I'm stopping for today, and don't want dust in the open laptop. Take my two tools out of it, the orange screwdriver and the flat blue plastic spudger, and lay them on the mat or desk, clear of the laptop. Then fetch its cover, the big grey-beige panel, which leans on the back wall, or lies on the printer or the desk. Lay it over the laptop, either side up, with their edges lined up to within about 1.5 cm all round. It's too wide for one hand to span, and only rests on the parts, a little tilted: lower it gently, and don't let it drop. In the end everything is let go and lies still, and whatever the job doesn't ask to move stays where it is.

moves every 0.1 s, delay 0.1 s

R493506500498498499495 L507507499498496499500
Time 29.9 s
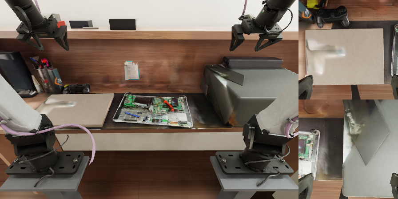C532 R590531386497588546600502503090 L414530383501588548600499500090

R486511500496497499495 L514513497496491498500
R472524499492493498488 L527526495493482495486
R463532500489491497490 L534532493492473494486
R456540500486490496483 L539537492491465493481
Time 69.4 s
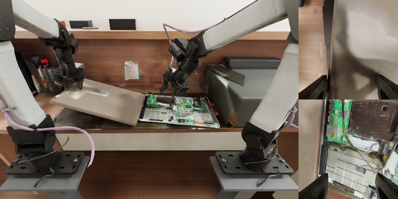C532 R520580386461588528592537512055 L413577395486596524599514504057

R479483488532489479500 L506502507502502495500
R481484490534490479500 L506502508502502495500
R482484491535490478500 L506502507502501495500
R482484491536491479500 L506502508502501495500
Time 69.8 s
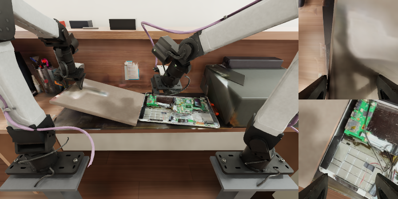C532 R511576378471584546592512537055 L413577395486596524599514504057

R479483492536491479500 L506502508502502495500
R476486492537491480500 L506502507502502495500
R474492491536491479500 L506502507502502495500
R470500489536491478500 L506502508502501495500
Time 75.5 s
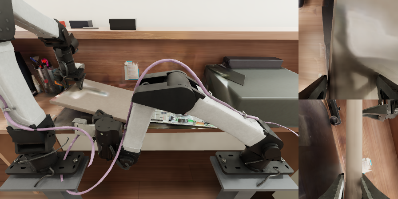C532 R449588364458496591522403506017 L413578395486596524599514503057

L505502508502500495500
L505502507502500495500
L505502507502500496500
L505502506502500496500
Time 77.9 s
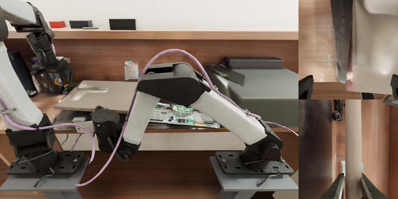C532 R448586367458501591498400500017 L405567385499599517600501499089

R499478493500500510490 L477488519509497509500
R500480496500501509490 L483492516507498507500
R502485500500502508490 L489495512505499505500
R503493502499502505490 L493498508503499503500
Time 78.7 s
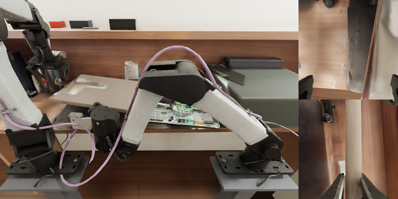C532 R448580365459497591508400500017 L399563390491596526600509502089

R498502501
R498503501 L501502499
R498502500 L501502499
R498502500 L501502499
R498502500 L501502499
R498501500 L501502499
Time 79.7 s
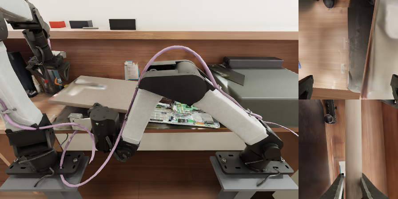C532 R448580365458498591506400501017 L399563390491596526600509502089

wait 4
R508496499
R515492499499500500490
R529484497498500499490
R539475496497501500490
R546468495496501501490
R549467495496501502490
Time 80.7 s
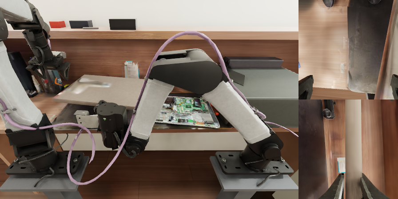C532 R456575364458500591505400502017 L399563390491596525600509502089

R552469494495501501490
R552473493495501500490
R551474491494501499490
R550473489494501498490
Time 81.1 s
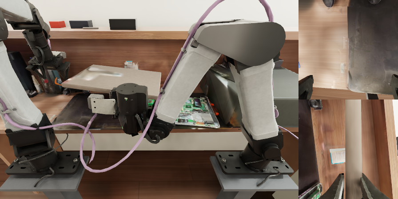C532 R471560362457502590510401506017 L399563390491596525600509502089

R550473487493500497490
R551475487493501496490
R552479488493502495490 L512505500499502498496
R552483489493502493490 L523509500498503496500
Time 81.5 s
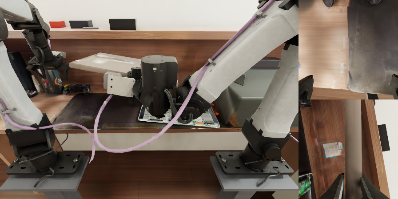C532 R484545359455503589515402511017 L399563390491596525600509502089

R552487489493502491490 L542518500496505492488
R551489490493502490490 L557525499494506489490
R549489492493503489490 L566529500493506487485
R547485494494503488490 L568529500493505486490
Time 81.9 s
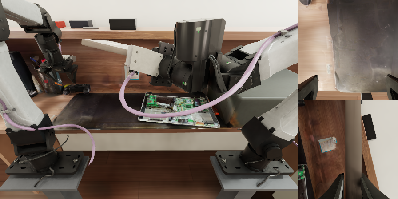C532 R500530355453506588521404518017 L408567390496598522600505497077

R544478496495503490490 L568528502494504486485
R545473496495503491490 L568527502495504486490
R544472498496504491490 L568526502495503486486
R543473498496504491490 L569525502496503486491
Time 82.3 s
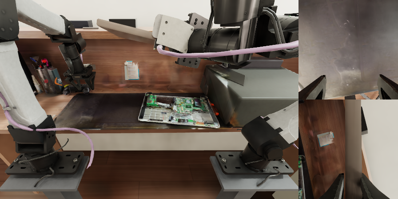C532 R516515352452513587521406526017 L432577390511599512599491487057

R541476500497504490490 L570522502496502488491
R539478500497505490490 L571519501497501489495
R531485501498505490490 L572515501498499492500
R524491501499505490490 L572511502500497494500
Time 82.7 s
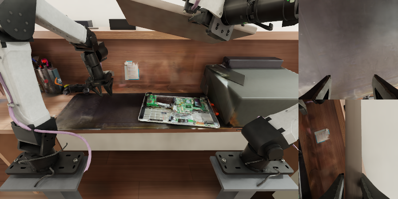C532 R527503351450516585522407530017 L451584390519598506597482483046

R515503503501505490490 L572508505501496495500
R509508503502506491490 L572504508502496496500
R503510503502506492490 L569504509503495496500
R500508503502506493490 L566506508503495497500
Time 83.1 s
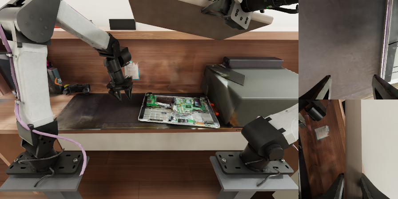C532 R533498351450519585520408533017 L474589388522597503596479481046

R500505504503506494490 L553507506502495498500
R499503504503506495490 L542508507502495499500
R500502504503505496490 L524504507502496500500
R501501503502504497490 L511501507502497500500
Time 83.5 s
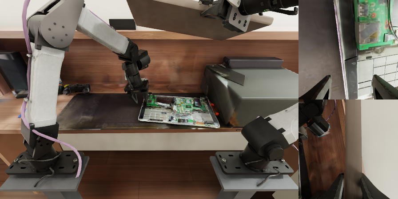C532 R533500351452521585517407532017 L495593388524597504596477482046

R503499502502503499490 L504498507502498500500
R503499502 L503497506
L503497506
L502498505
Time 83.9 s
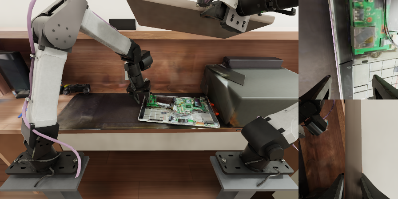C532 R534500352455520587516406530017 L496593388524597505596477484046

L502499504
L501500502
hold
hold
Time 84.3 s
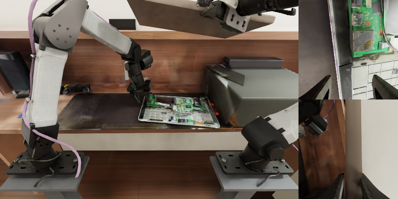C532 R534500352456520587516406530017 L496593389524597506596477484046

hold
hold
R498501499
R498502499
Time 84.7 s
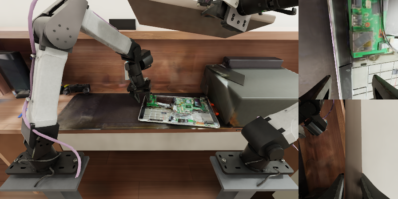C532 R534499352455520587517406530017 L496593389524597506596477484046

R499502499
R499502500 L497504501500499503484
R499502500 L494508502500499507484
L492513502500499509491
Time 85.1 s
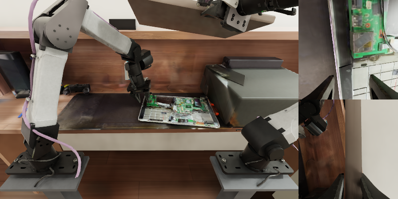C532 R534500352456520587517406530017 L496593390523597506596478484035

L490517501500499511500
L490517498499499509500
L493514497499499507500
L495511498499499504500
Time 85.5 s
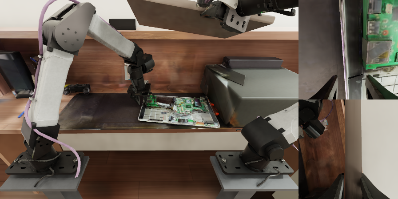C532 R534500352456520587517406530017 L494598391515599507598486485031

L496509498
L498508497
L498507497
L497506496499500502470
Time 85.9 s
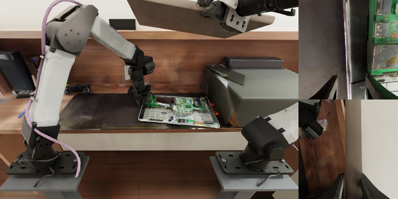C532 R534500352456520587517406530017 L494600392513599507598488486031

L497506495499500502470
L496506495499500502488
L497505495
L496506494
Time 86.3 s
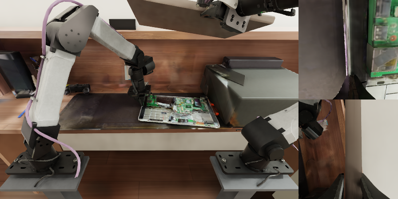C532 R534500352456520587517406530017 L494600392513599508598488486000

L496506494
L497505494
L498503495
L498502495
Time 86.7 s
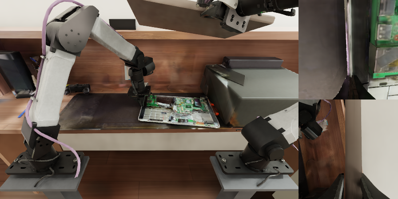C532 R534500352455520587517406530017 L494601392513599508598489486000

L498502495
L498502495
L498502495
L498502495
L498502495
L499493497
L500484498
L504476503498500502514
L509468508499500503510
L517472516500500504529
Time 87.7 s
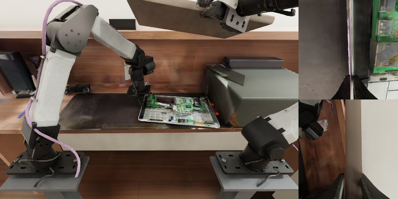C532 R534500352455520587516406530017 L494598392511599506599490486007

L519483521500499507520
L517493522499499509532
L514497522499498511521
L511495520500498510528
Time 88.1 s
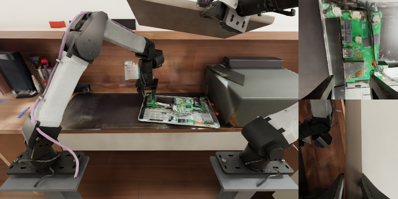C532 R534500352455520587516406530017 L502594399506600507599495486046

L509493519500498510518
L502492511500498508510
L497493504500499506500
L491494498499499504500
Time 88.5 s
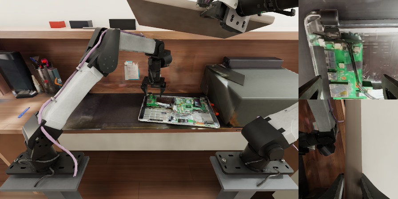C532 R534500352455520587516406530017 L507595405499600508599502486068

L494493500
L497493503
L498493504
L498493504
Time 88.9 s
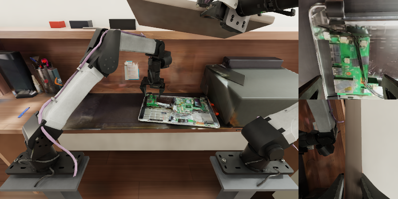C532 R534500352455520587516406530017 L506595404496600506599505487068

L500493504
L501493504
L502493503
L502494503
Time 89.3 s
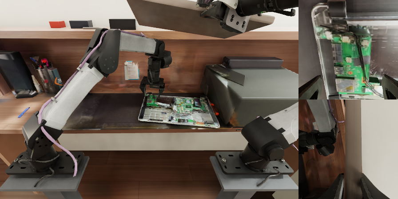C532 R534500352455520587516406530017 L505594404495600506599505487068

L501496501
L501496501
L501498501
L501498500
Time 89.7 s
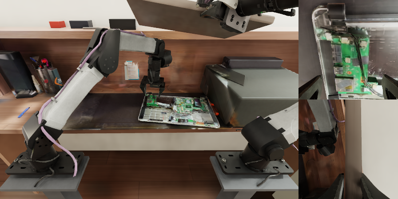C532 R534500352455520587516406530017 L506594404496600507599505487068

L501498500
L500498500
L500498500
L500498500
L501498500
L500498500
L500498500
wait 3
L499503499
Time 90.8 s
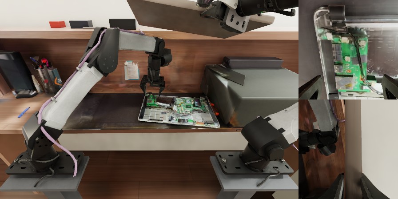C532 R534500352455520587516406530017 L506592404497600507599504487068

L499502499
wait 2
L500510500
L499519500499500501500
L499522500
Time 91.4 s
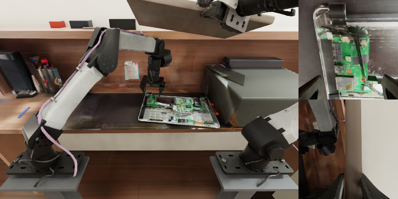C532 R534500352455520587516406530017 L506593404496600507599505487068

L501520501
L501518502
L501517503
L501515502
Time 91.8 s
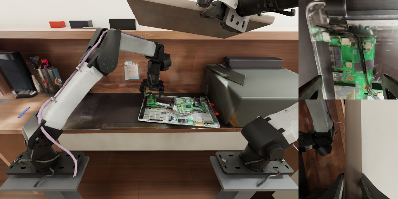C532 R534500352455520587516406530017 L505598403496600506599505487068

L501515502
L501515502499500501471
L501515502499500501471
L500514501499500502484
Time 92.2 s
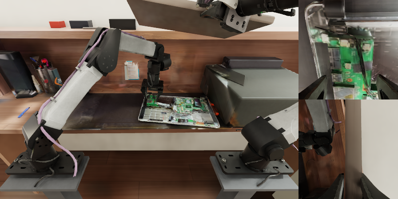C532 R534500352455520587516406530017 L505598404496600507599504487056

L499514500
L499514499
L499514499
L499513499
L498513500
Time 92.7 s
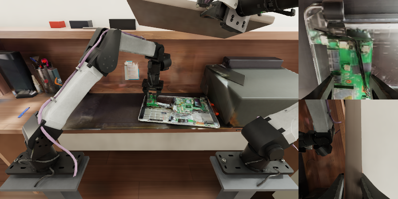C532 R534500352455520587516406530017 L506598404497600507599504487040

L498513500
L499513500
L499513499
L499513499
L499513499
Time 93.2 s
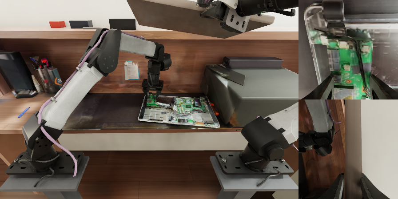C532 R534500352455520587516406530017 L506598404496600507599504487040

L498513500
L499503499
L499493497
L499486489500500504490
L499479481503500505490
L500479470505500508478
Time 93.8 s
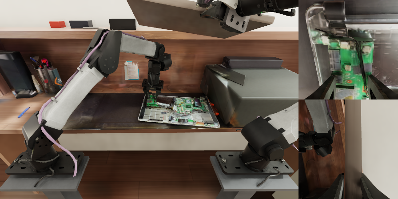C532 R534500352455520587516406530017 L506598404495600507599506487036

L498479459507500510483
L496484457507500510482
L494488462508499509491
L495497480507498505492
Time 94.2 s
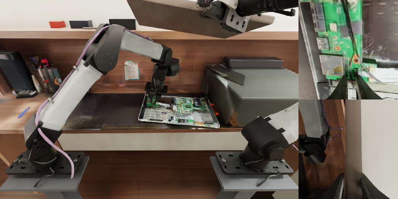C532 R534500352455520587516406530017 L507598393485598514597517486006

L496505485503498502500
L497509485
L497512484496499500500
L497514484494499500498
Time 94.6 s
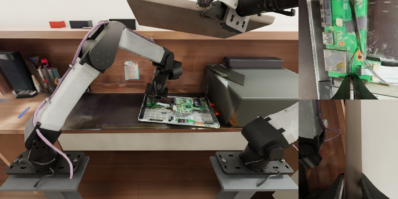C532 R534500352455520587516406530017 L506598392481595523597522489003

L498517484493500500498
L497517484493500501498
L497517484493500501498
L497517484492500501498
L497517483492500501498
L496517483492500501498
L497517483492500501498
L496517483492500501498
L496517483492501501498
L497512486492501501514
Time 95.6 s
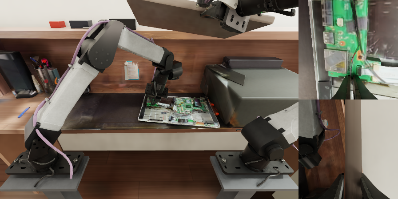C532 R534500352455520587516406530017 L506598392482595525597521490003

L498507489492501501512
L499498490492501501513
L503490492492501499500
L503478495493501499509
